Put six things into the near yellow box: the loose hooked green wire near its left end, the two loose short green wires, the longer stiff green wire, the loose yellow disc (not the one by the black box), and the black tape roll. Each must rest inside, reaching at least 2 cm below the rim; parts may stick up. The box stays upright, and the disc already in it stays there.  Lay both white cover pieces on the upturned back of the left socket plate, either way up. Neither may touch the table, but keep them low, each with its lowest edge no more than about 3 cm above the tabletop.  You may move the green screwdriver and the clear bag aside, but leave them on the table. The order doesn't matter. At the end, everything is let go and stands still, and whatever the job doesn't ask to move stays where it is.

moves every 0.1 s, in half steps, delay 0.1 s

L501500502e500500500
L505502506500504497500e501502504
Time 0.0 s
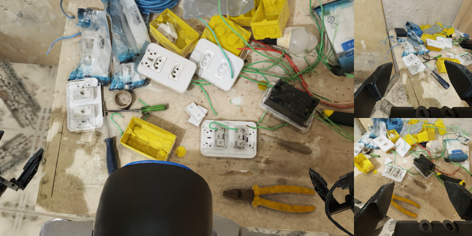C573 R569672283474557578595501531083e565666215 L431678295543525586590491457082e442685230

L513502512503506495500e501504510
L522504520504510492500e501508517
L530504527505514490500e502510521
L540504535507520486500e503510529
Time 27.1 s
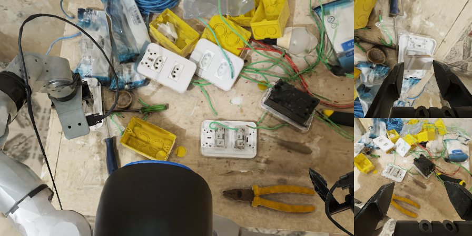C573 R569672283474557578595502531083e565666215 L449707319500600501404500473044e433636287

hold
L498516501
L495530504
L495532504
L497526505
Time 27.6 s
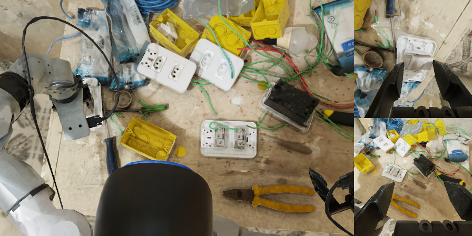C573 R569672283474557578595502531083e565666215 L449710319499600499404499473044e433638287

L498518504
L498514504
L498506504
L500502503
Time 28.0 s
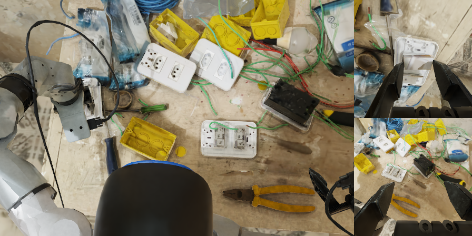C573 R569672283474557578595502531083e565666215 L448713319499600500404499473044e434639288

hold
hold
L501500502502500499514
L501500502502500499506
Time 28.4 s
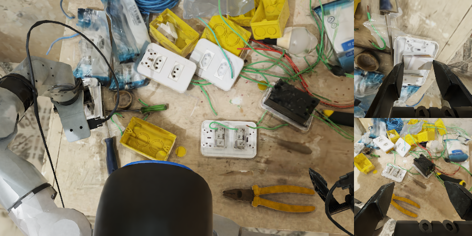C573 R569672283474557578595502531083e565666215 L448713320499600500404499473045e434640288

hold
hold
hold
hold
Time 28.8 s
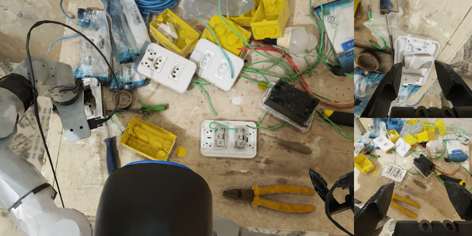C573 R569672283474557578595502531083e565666215 L449713320500600500404500473050e434639288

hold
L500486500
L500470500
L503458500
L506456498
L513470497496498493500
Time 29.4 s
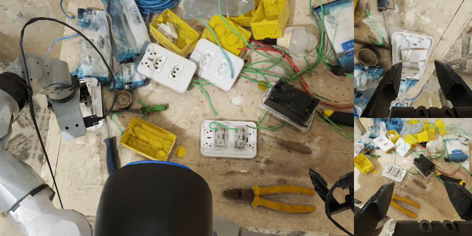C573 R569672283474557578595502531083e565666215 L447709320497600502403498474050e433637287

L515484496496498493500
L514494498498498494500
L514496498
L516496500498498494500
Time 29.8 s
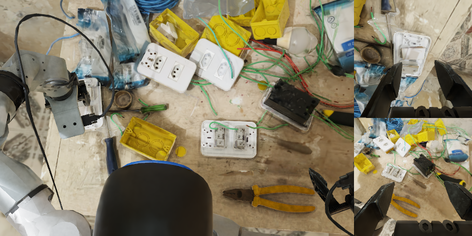C573 R569672283474557578595502531083e565666215 L447706320497600501403498474050e432636286

L514496501499498493500
L508496501
L506498500
L504498499
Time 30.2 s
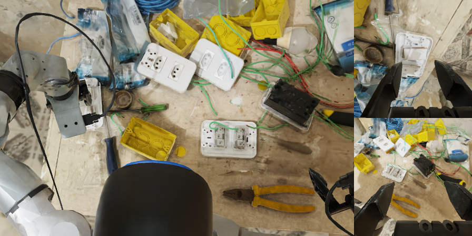C573 R569672283474557578595502531083e565666215 L448706320499600500404499473050e433636287

L503498500
hold
hold
hold
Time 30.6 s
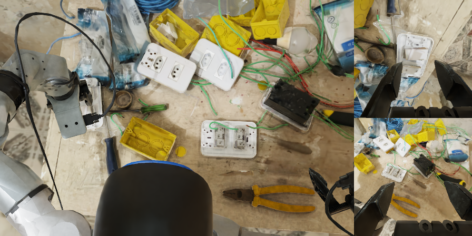C573 R569672283474557578595502531083e565666215 L448706319500600500404500473050e433636286

L488494505e499498498
L461480507501502502500e495494494
L434468506e491490489
L429468500e491492489
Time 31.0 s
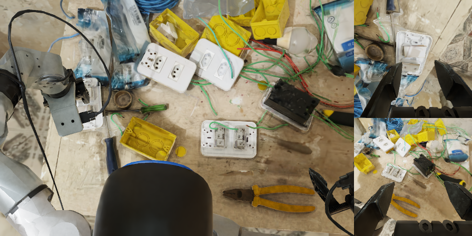C573 R569672283474557578595502531083e565666215 L446704320502600501404502473050e432635286

L446484496498502507500e495496494
L472496495498502507500
L485502497498502507500
L487504498498502507500
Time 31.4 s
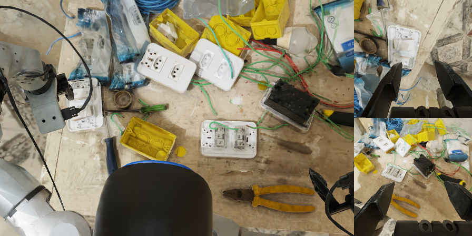C573 R569672283474557578595502531083e565666215 L440700320503600501404503472050e431634285

L487504498498502507500
L487504498499502508500
L487504498498502507500
L492504496
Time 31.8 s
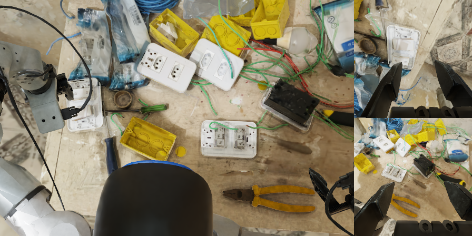C573 R569672283474557578595502531083e565666215 L440700320502600500404502473050e431634285

L493502498
L497502497
hold
hold
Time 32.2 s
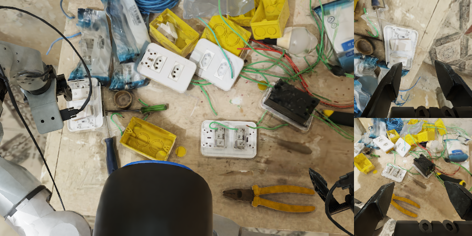C573 R569672283474557578595502531083e565666216 L439700320500600500404500474050e431634285

hold
R498500501e501502502
R496504508501500504500e501504507
R493508516502498509500e503510513
R488516526503498516500e504514520
R484520534502496521500e503520529
R475526542501494526500e504522536
